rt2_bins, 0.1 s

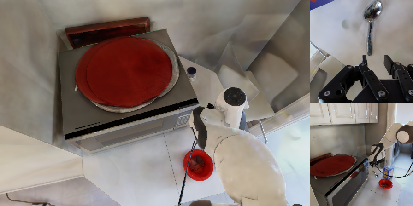R 658 -225 118, 20 -22 -96, 55 83 -7, 40. Camera 344 131 923, 45 -3 -89, -7 -100 0

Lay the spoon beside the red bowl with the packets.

0 128 128 124 128 128 127 140
